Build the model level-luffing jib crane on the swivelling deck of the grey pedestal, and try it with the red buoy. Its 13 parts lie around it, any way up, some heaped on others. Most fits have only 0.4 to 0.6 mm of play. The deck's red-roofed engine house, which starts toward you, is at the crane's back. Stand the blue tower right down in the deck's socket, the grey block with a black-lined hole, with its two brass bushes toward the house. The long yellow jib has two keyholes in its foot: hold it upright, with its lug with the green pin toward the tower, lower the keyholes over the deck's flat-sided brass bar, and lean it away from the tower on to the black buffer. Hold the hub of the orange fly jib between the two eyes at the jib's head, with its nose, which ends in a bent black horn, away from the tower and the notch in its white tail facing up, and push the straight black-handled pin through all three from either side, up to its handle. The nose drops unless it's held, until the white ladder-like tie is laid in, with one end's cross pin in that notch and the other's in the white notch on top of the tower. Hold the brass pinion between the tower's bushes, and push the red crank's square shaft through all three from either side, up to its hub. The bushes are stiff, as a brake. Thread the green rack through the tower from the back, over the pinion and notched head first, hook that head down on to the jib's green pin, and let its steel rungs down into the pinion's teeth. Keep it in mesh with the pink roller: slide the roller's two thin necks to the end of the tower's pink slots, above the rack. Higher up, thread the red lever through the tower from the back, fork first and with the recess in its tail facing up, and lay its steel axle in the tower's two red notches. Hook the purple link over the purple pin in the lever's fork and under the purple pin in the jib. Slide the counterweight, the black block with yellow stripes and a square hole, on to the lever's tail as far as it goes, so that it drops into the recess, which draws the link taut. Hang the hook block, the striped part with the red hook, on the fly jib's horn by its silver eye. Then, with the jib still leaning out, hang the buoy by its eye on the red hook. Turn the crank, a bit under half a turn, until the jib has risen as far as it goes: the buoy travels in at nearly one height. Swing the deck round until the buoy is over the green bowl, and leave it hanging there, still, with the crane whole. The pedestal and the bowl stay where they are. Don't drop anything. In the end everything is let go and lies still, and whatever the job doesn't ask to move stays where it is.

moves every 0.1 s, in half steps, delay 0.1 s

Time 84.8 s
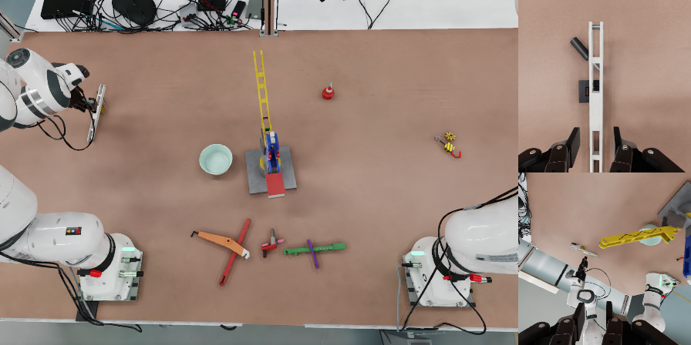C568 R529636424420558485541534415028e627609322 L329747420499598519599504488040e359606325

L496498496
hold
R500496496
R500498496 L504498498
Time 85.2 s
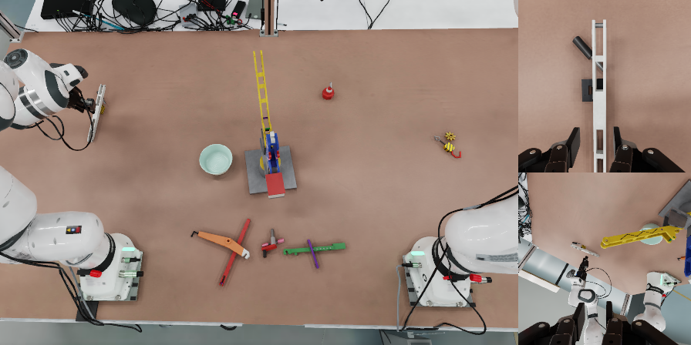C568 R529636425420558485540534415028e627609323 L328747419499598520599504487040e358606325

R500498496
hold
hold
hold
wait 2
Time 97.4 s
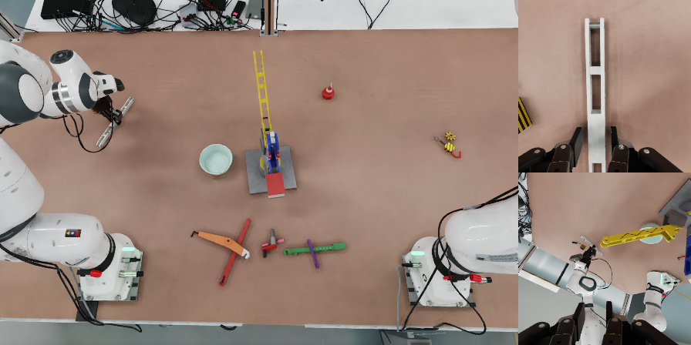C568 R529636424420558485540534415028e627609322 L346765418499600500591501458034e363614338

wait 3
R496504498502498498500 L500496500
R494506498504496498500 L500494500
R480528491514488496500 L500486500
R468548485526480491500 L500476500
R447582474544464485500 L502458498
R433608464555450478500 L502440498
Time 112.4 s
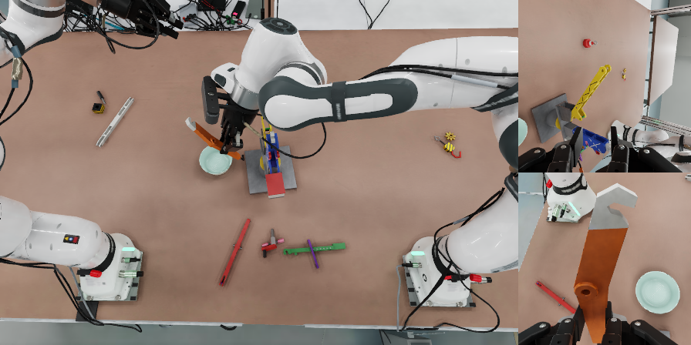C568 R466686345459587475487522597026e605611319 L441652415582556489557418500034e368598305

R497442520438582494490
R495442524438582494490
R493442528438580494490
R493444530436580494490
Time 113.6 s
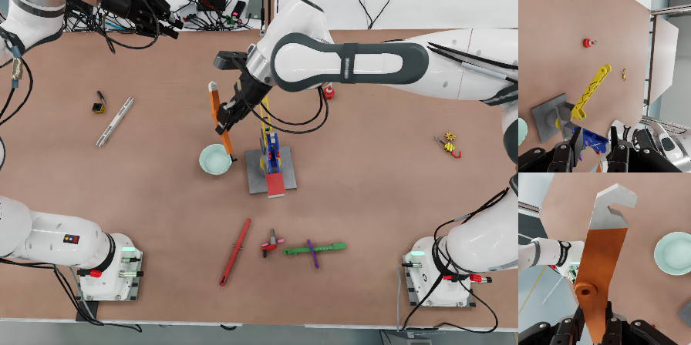C568 R466677353442574465549566558026e608610318 L441652415582556489557418500034e368598305

R500492498
R500502500
R500504502
R498504500
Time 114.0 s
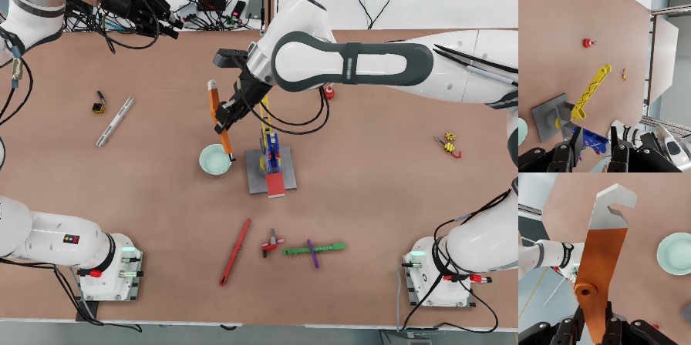C568 R466675352442574466549565557026e608608316 L441652415582556489557418500034e368598305

hold
R496500498
R496500498
R496500500
R496500500
R496500500
R496500500
R496500500
R496500500
R496500500
R496500500
R496498500
R496498500
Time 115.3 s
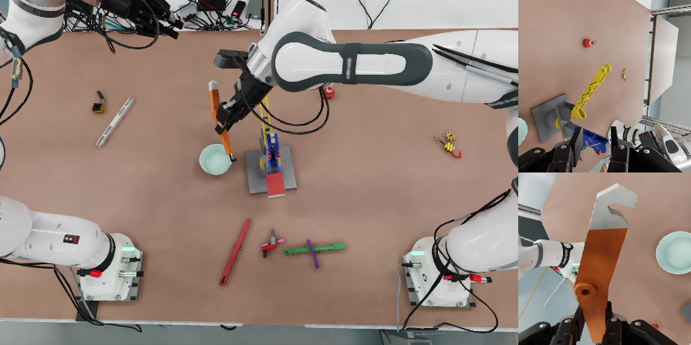C568 R466675352442574466550566557026e608608316 L441652415582556489557418500034e368598305

R496492516480520497490
R497486532462542493490
R501486550444562490490
R506486564438572488490
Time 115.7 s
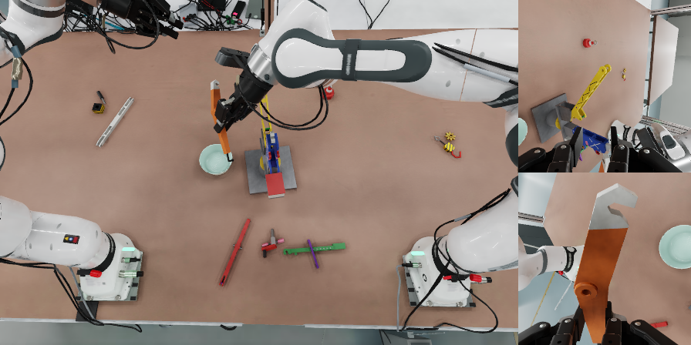C568 R466675354439571464556570544026e608609317 L441652415582556489557418500034e368598305

R510490570434574488490
R512492570432574486490
R514494568430572486490
R518496567428572486490
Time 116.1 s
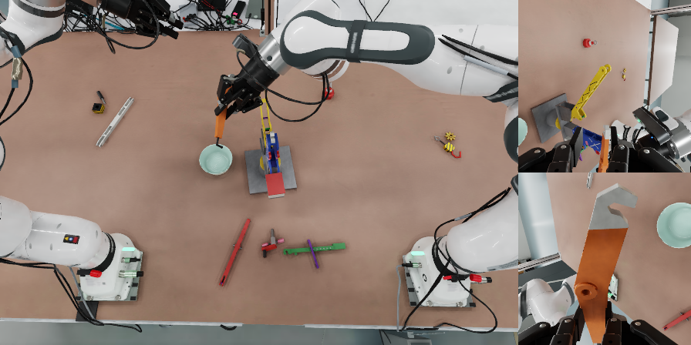C568 R466672364429561465566575496026e609610319 L441652415582556489557418500034e368598305

R520498569426570486490
R524498571424570486490
R526498573424568488490
R526498573422566490490
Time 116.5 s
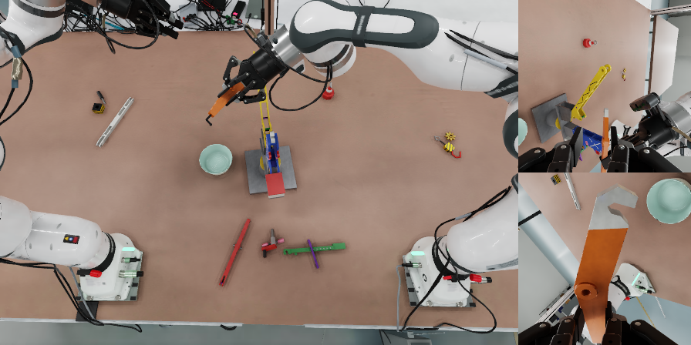C568 R468670374420552469560560447026e611610321 L441652415582556489557418500034e368598305

R530498575422564492490
R532498575420564492490
R534500577418562494490
R536500579418562496490
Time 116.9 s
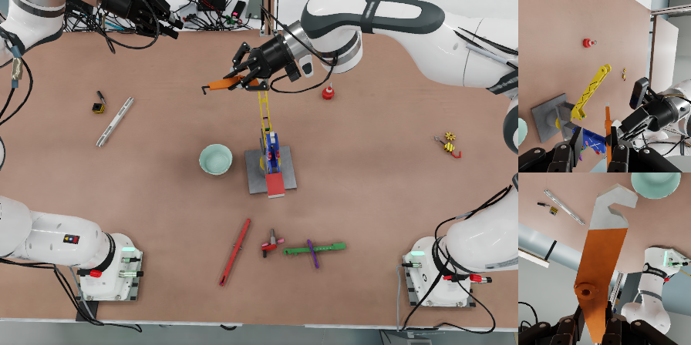C568 R471669386412542477538530412026e613611322 L441652415582556489557418500034e368598305

R538500579418560498490
R542500581416558500490
R544500579414556505490
R546500581414556507490
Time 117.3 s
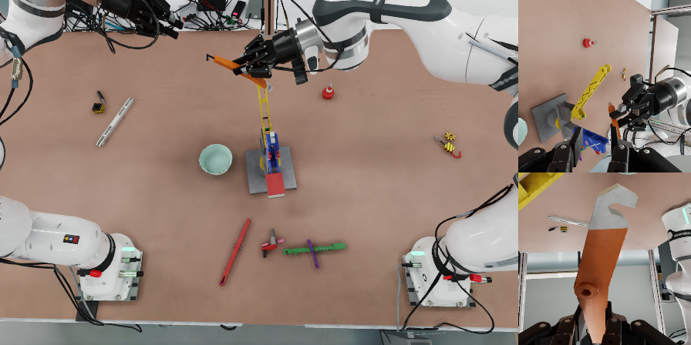C568 R475668398406533488509490401026e615611324 L441652415582556489557418500034e368598305

R548502581414554509490
R548504579414552511490
R548504579414550515490
R550504579413550519490e506498500
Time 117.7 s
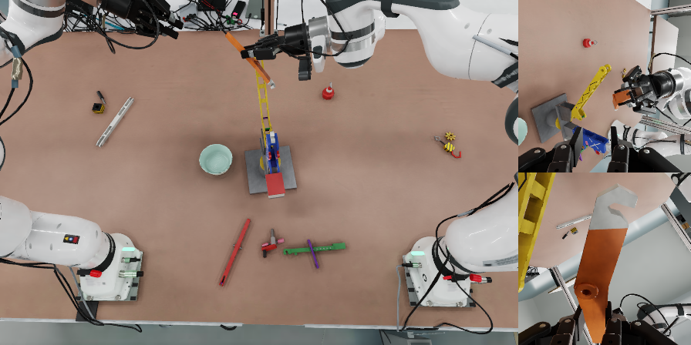C568 R481668411403524502486449415026e617612326 L441652415582556489557418500034e368598305

R548504577413548523490e506500502
R546504575413546525490
R534502569415544527490
R524500565417542530490
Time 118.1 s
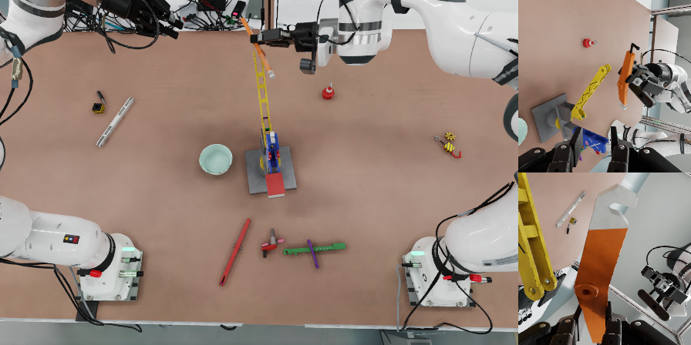C568 R488668423403516517478416451026e618613327 L441652415582556489557418500034e368598305

R510498562421540534490
R500498558425538538490
R491504546437530534490
R487512538447524528490
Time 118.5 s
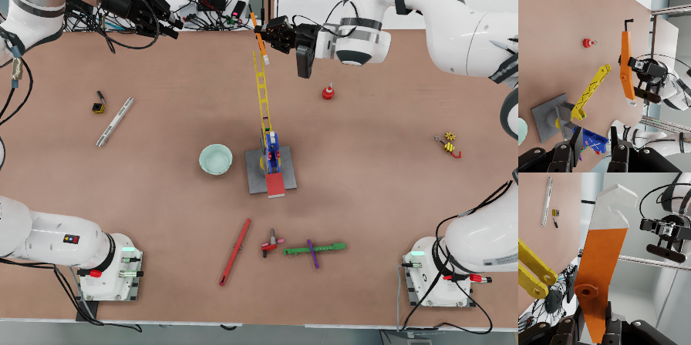C568 R490670431406509532487401491026e618615330 L441652415582556489557418500034e368598305

R491516528465516519490
R493514520476510513490
R494506514486506506490
R498498510492504504490
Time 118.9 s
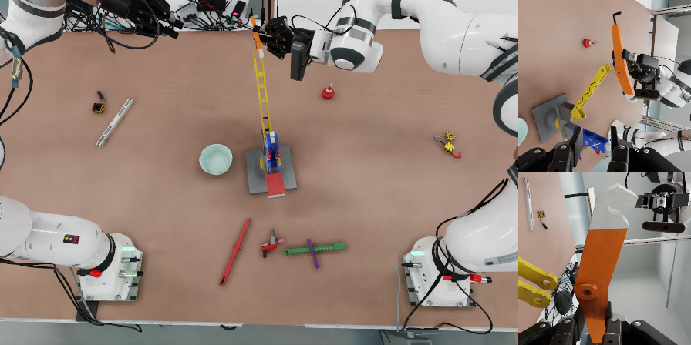C568 R488674434408506538497400509026e618619334 L441652415582556489557418500034e368598305

R498490508496504502490
R498488506
R498488504
R498488504
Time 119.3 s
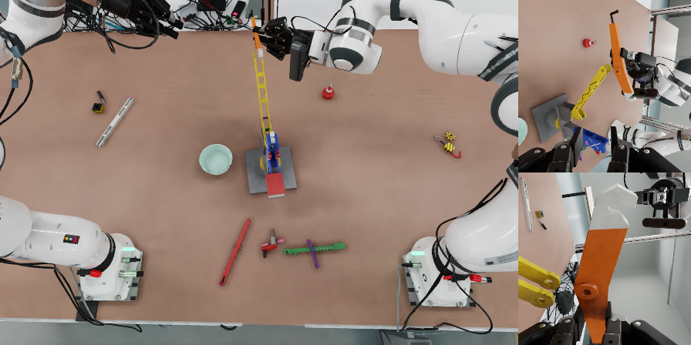C568 R488674435408506539499401511026e618620335 L441652415582556489557418500034e368598305

R500490502
R500492502
hold
hold
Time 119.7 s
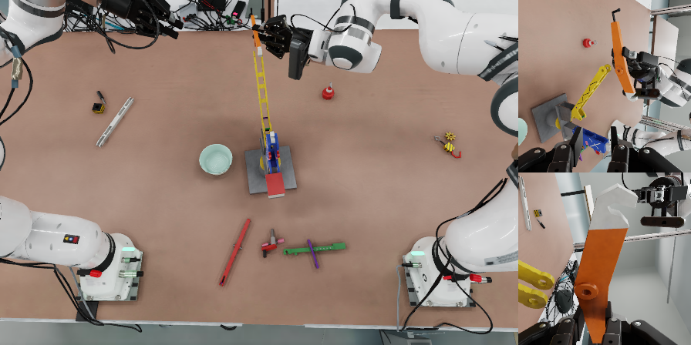C568 R488673435408506539499401511026e617620335 L441652415582556489557418500034e368598305

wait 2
R502502498498498502490
R500504498
R500510496498498510490
R498516496498498516490
R498524496499498522490
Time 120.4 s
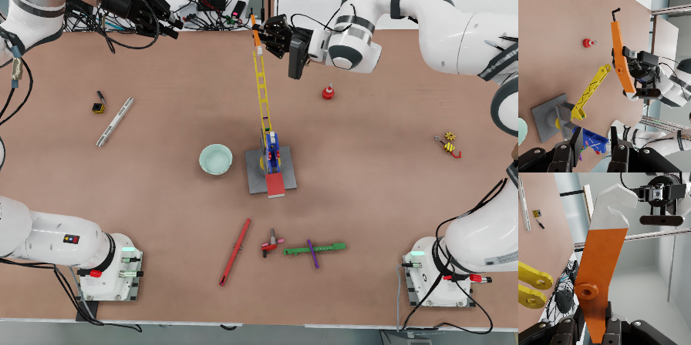C568 R488673436408505540500401513026e618620335 L441652415582556489557418500034e368598305

R500532496501498524490
R506532498503498520490
R508528500504500516490
R510518500504500512490
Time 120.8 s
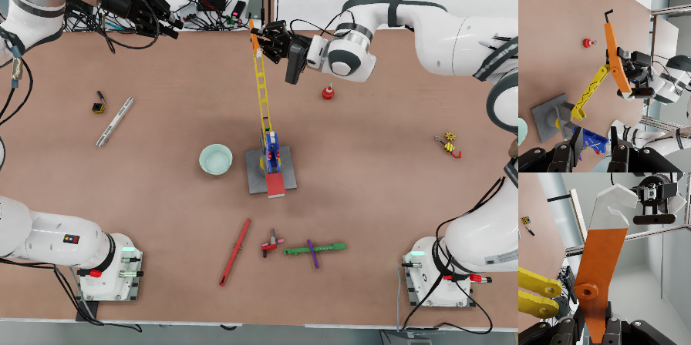C568 R487677435408497539510402516026e618623338 L441652415582556489557418500034e368598305

R508512498506500508490
R508508494506498504490
R508506494506498504490
R508506494506498504490
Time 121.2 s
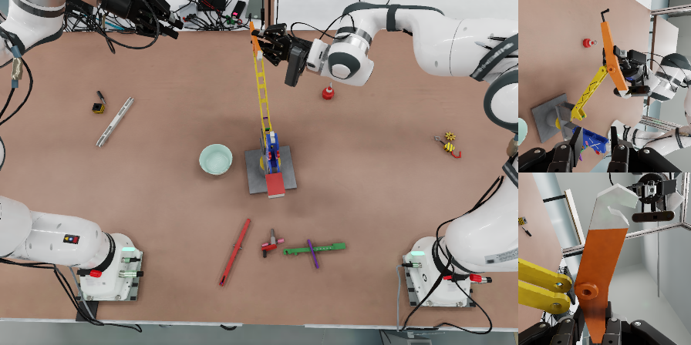C568 R487679436408495540512402517026e619625340 L441652415582556489557418500034e368598305

R508506494506498504490
R510508494506498502490
R512508494506498502490
R514506494508498502490
R514506494508498502490
R514506492508498502490
R514506492506498502490
R514506490506498502490
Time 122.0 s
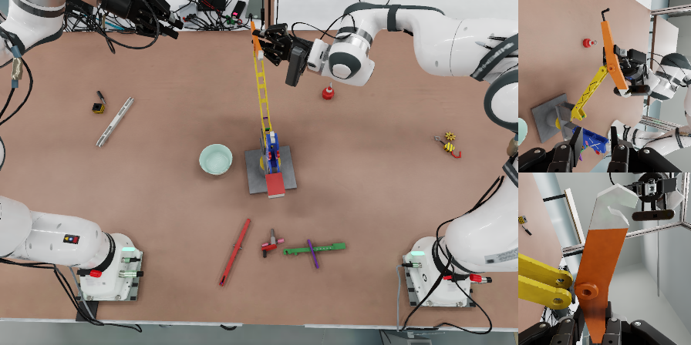C568 R488679436408495540512402517026e619625340 L441652415582556489557418500034e368598305

R514506490508498502490
R512504490508498498490
R510504490508498496490
R508504490508498492490
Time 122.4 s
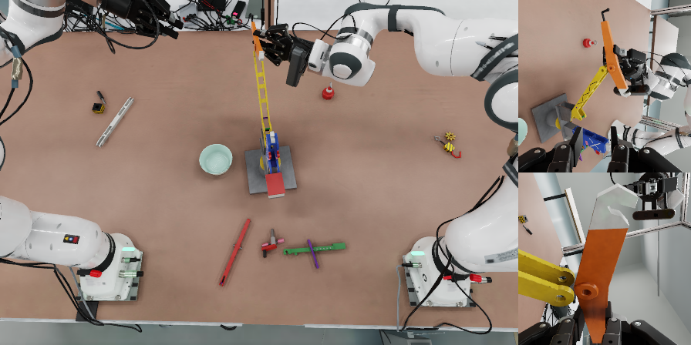C568 R488679437409495540512402516026e619625340 L441652415582556489557418500034e368598305

R508504490508498490490
R506504490508496486490
R504502488510496484490
R502498488510496484490
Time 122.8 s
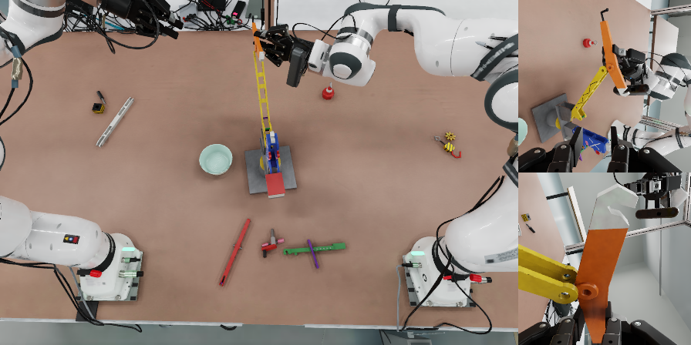C568 R489681437409497541510402517026e619625340 L441652415582556489557418500034e368598305

R500498486510496484490
R500498486509494482490
R500498488509494482490
R500498490510494484490
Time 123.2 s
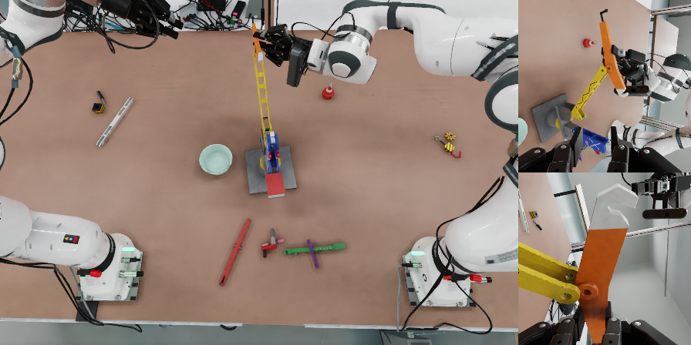C568 R488681436409502541505401515026e619624339 L441652415582556489557418500034e368598305

R500496490508496488490
R502498490506496490490
R502498490506496492490
R502498490506496494490
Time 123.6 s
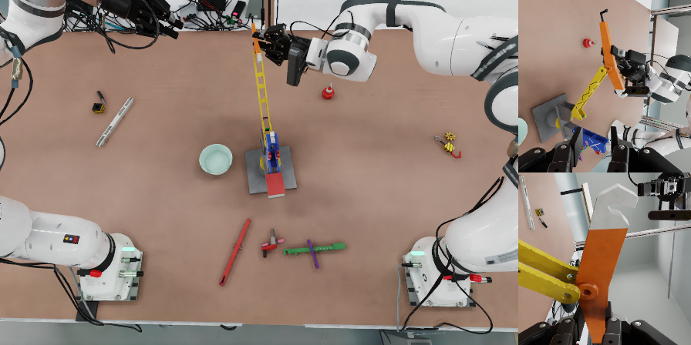C568 R488681436409505541501401514026e618623338 L441652415582556489557418500034e368598305

R502498490506496494490
R502498492504496494490
R502498492504496496490
R502500492
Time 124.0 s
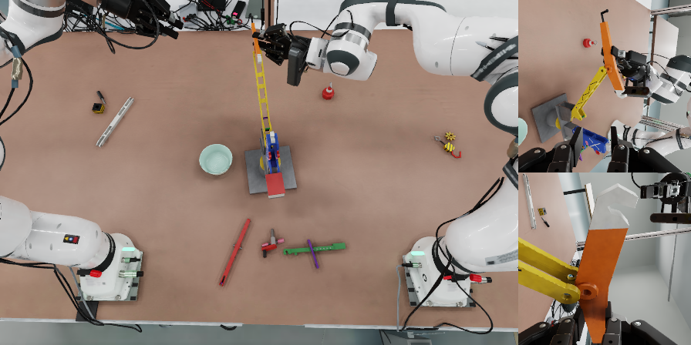C568 R488681436408506540499401512026e617623338 L441652415582556489557418500034e368598305

R504502494
R504504494
R504504496
R502504498
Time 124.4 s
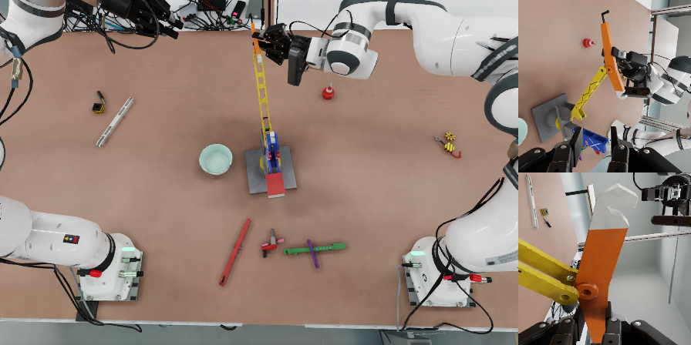C568 R488681435408507539498401511026e617622337 L441652415582556489557418500034e368598305

R502500500
hold
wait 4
R502500500
hold
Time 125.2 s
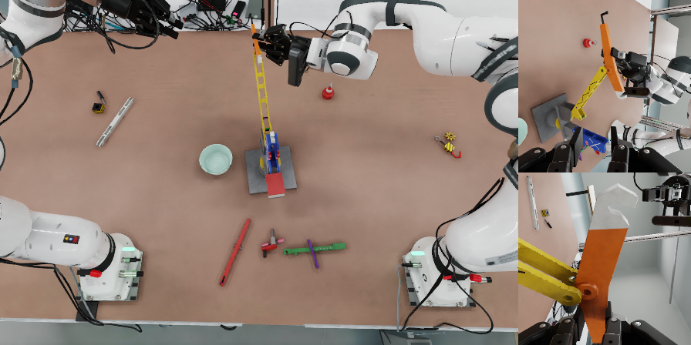C568 R488681435408507539498401511026e617622337 L441652415582556489557418500034e368598305

R500508500
R500514500
R498518500
R498520500
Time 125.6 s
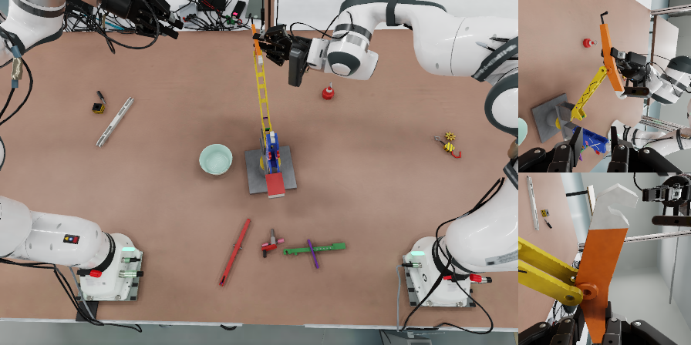C568 R488681435408507539498401512026e617622337 L441652415582556489557418500034e368598305

R496518500
R494516502
R494512502
R494510504
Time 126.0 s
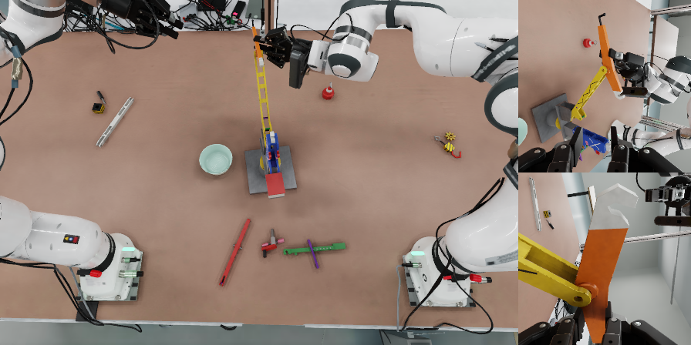C568 R489683434408507538498401512026e617622337 L441652415582556489557418500034e368598305

R492510504
R492508504
R492508504
R492508506
R494508506
R494508506
R494504506
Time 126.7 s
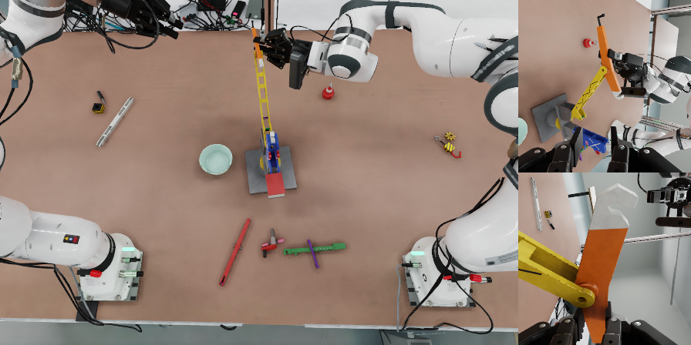C568 R488684434408507538497401512026e617622337 L441652415582556489557418500034e368598305

R494500508
R496496508
R496494508
R498494506
